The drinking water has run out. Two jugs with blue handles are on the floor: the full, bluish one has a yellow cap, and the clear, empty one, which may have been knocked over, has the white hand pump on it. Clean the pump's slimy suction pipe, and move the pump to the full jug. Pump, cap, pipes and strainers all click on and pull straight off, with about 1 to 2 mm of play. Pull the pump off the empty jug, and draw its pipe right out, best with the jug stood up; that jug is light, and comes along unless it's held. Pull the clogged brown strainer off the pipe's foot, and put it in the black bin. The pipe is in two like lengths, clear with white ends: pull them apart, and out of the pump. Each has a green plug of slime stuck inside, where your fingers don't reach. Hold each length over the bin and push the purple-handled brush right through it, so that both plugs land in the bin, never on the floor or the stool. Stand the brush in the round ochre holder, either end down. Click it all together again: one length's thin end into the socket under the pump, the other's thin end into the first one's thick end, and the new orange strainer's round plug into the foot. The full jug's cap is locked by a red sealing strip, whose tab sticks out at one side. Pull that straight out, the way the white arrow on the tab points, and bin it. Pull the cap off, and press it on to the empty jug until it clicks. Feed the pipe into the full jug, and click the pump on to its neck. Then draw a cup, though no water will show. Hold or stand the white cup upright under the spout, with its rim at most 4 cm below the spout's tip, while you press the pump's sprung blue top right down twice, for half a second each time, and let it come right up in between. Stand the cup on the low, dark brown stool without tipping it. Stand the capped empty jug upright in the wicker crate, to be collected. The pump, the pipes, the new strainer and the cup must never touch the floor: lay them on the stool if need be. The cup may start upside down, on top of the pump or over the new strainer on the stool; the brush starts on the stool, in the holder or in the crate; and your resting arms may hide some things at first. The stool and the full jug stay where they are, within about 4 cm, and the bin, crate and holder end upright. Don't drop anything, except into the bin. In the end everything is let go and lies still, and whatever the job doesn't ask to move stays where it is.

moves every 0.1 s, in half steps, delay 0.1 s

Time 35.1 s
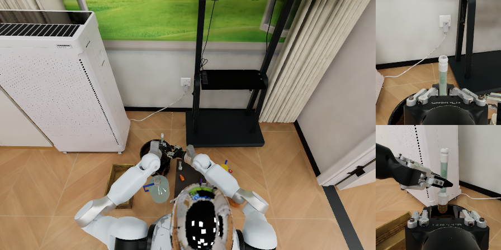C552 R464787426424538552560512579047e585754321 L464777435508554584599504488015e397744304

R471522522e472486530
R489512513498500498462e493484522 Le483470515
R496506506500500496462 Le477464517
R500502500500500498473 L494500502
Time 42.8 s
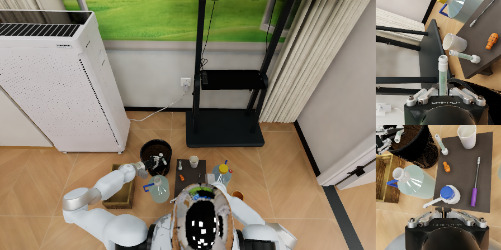C552 R508801356460588526592538512004e609757287 L466812424565543563488587452015e386723310

R404424545489486517500e461478626
R420434542491490515500e480460617
R449458527492492508500
R465474518496494504500
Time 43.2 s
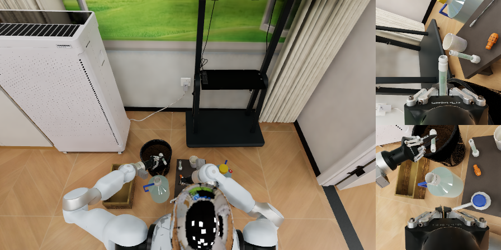C552 R490786363448584514585551515004e601755308 L466812424565543563488587452015e386723310

R484492505e506476534
R494498498e515478523
R504504498
R502504496
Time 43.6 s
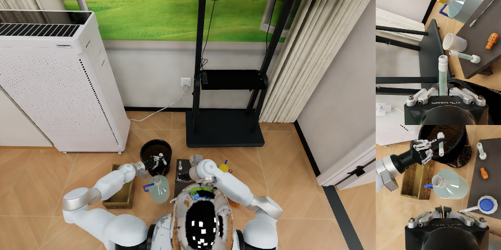C552 R487783365446583512584552517004e601751314 L466812424565543563488587452015e386723310

R500504496
R500504496
hold
hold
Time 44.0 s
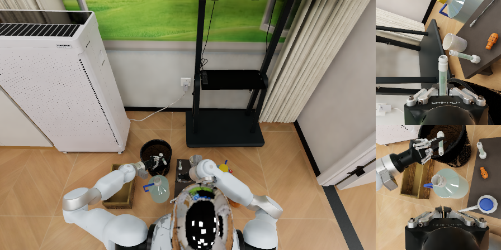C552 R487784365446584512584552516004e601751314 L466812424565543563488587452015e386723310

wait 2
R512516499504502496500
R522530499508506494500
R542566490511510485509e543486478
R559592483517512479509e551482473
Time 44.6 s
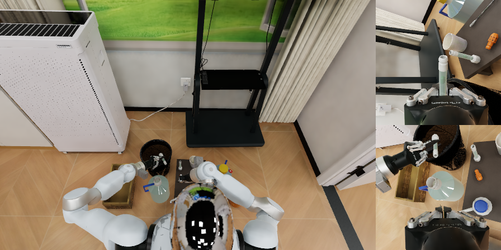C552 R490788366450585518587548515005e603751311 L466812424565543563488587452015e386723310

R573608480521512473513
R569610474521512473509
R566614468519514473512
R566616468517514475509e509516451
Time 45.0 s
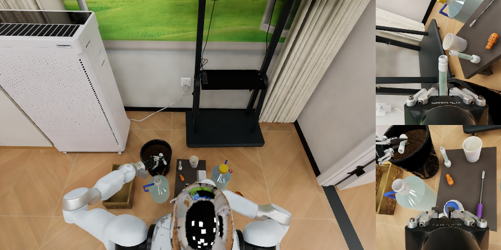C552 R505808366470587538595528512019e610751303 L466812424565543563488587452015e386723310

R567618470517514475513e504518454
R573616474519514473509
R561604473515512477510
R549590473511510481506
